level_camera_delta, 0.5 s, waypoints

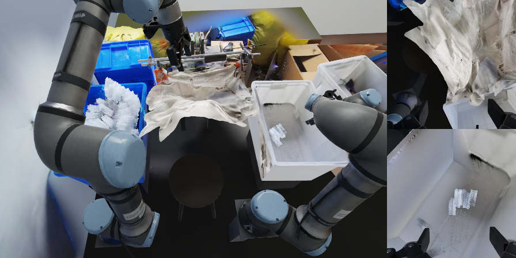R 624 910 664, -24 91 33, 82 0 57, 88. L -34 518 636, 25 97 -7, 29 -1 96, 87. Camera 994, -1 83 55, 100 1 0

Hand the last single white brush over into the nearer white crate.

R502491502502500501499 L500500501500500500501
